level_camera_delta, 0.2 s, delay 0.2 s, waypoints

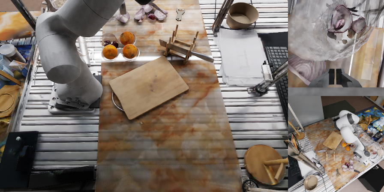R -141 783 914, -1 100 5, -18 -5 98, 3. Camera 827, -1 92 40, 100 1 0

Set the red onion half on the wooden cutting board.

R500520495500497499502
